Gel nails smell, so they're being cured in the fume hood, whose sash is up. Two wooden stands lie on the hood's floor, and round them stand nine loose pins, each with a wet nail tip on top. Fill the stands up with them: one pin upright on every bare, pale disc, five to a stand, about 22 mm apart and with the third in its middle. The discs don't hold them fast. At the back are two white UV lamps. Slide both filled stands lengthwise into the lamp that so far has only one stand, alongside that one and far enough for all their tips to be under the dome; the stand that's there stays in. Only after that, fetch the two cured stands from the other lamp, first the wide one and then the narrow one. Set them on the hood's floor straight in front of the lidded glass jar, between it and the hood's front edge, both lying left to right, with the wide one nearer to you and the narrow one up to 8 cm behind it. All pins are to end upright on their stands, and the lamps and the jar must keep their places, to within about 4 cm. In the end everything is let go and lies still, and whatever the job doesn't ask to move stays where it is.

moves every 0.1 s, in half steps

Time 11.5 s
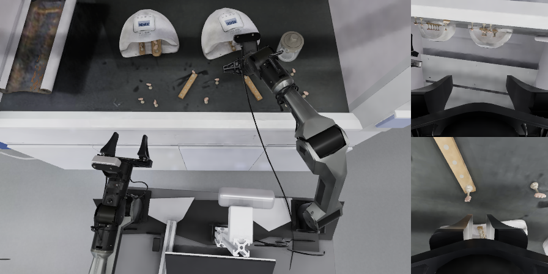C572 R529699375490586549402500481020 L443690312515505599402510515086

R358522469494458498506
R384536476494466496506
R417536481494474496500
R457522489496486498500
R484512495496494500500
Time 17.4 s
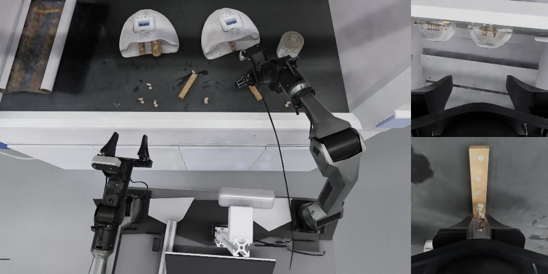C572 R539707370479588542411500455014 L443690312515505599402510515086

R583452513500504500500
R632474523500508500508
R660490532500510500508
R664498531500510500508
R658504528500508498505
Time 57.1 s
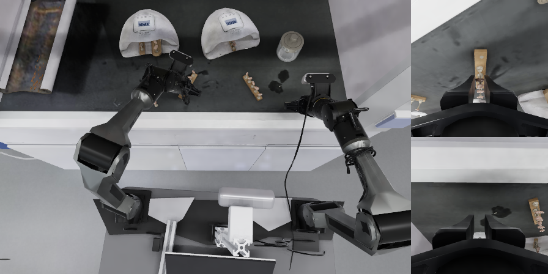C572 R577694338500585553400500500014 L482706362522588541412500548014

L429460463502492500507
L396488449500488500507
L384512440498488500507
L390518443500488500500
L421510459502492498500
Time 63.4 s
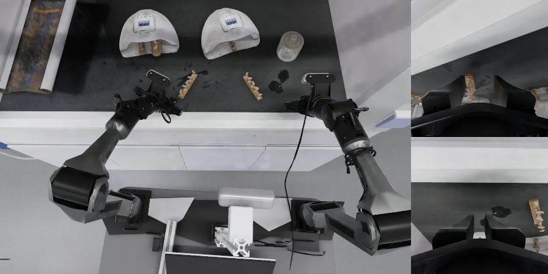C572 R577694338500585553400500500014 L469708351530579554413499549045

L498502502
hold
hold
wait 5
L526502498
L552500497
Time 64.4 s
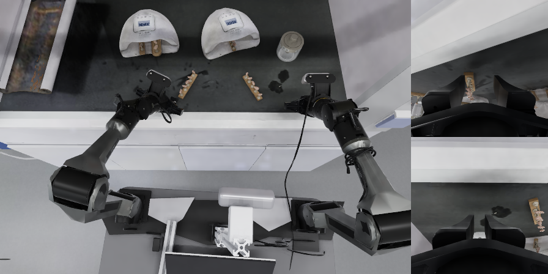C572 R577694338500585553400500500014 L471709351530579554412500548045

L557502512
L550500533
L535502544
L529508542
L518514531506504500500
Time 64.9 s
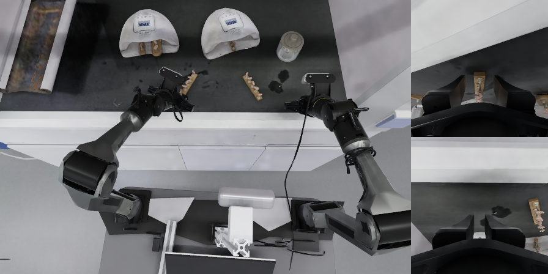C572 R577694338500585553400500500014 L478712355529580553412501547045

L513518521506504500500
L509508513506504500500
L505498508
hold
hold
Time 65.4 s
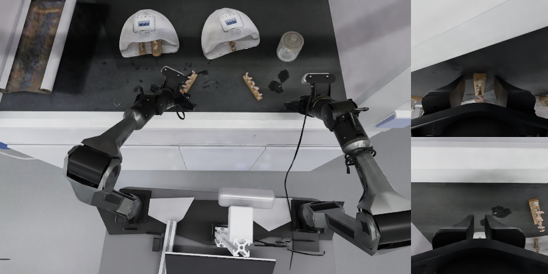C572 R577694338500585553400500500014 L479714358530578554412501548045

hold
L502500500502502502473
L502500500502502502473
L502500498500502502485
hold
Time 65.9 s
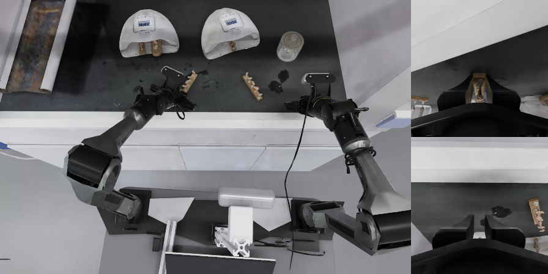C572 R577694338500585553400500500014 L479714358530578555412500548019

L502500498500502502489
L502500498500502500489
L506478498500500500491
L512454499500498500491
L522456501498492498491
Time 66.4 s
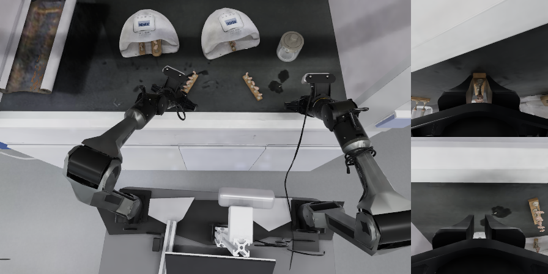C572 R577694338500585553400500500014 L480713357529580553412500548018

L530460506502486498490
L535468510504482496490
L535474514506480496490
L535478514504480498490
L535480514504480498490
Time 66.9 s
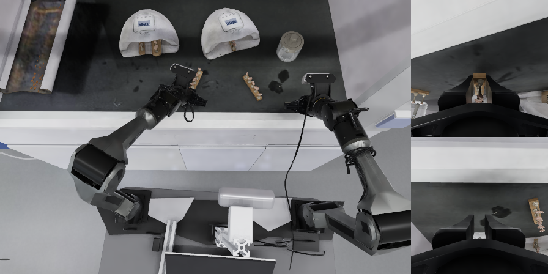C572 R577694338500585553400500500014 L487710357524580556408500539018

L541480515504478498490
L547480517504474498490
L551480517504472498490
L549482517504470500490
L539492515504474500490
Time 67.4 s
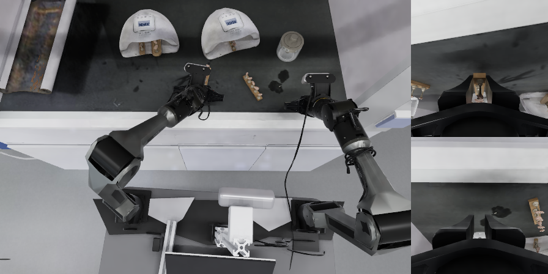C572 R577694338500585553400500500014 L497709359515580559403502523018

L531502514504476502490
L513512513504486504490
L501514512504492504490
L491502511506496504490
L491494509506498504490
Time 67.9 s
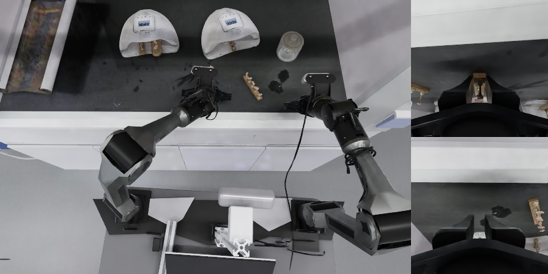C572 R577694338500585553400500500014 L503714360510579560401503513018

L488494507504498506490
L486492505504500506490
L486492503502500506490
L488492503502500506490
L490492503
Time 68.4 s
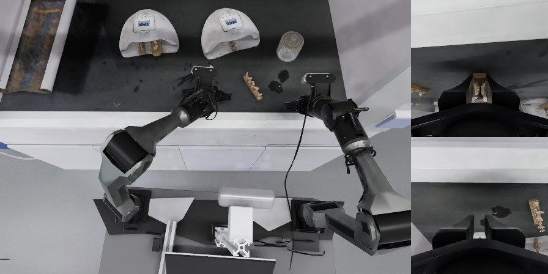C572 R577694338500585553400500500014 L502714361509579561401502513018

L490494503
L494494502
L496494502
L498494500
L498494500
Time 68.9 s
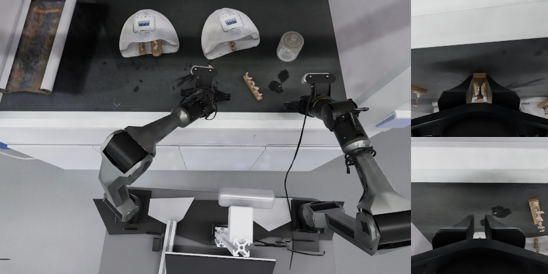C572 R577694338500585553400500500014 L501714361508579561401500513018

L498494502
L500496502
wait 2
L500502500
L500506502
L500506502
L502506500
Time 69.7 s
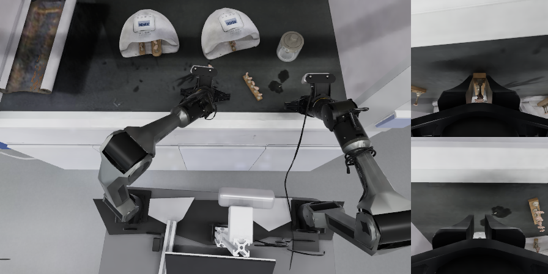C572 R577694338500585553400500500014 L501713361508579561401499514018

L502506500500498498514
L502506500500498498511
L502506500500498498507
L502506500
L502506500
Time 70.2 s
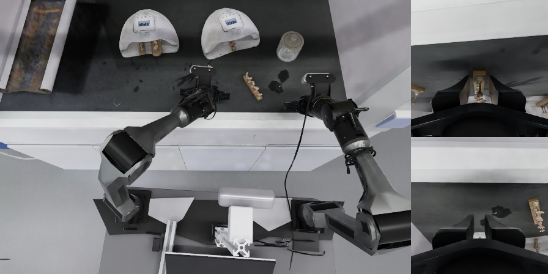C572 R577694338500585553400500500014 L501713361508578562401500512029

L502506500
L497490480
L492474462
R474506506504502500500 L459460455498498500500
R449512509506504500500 L429452457496496500500
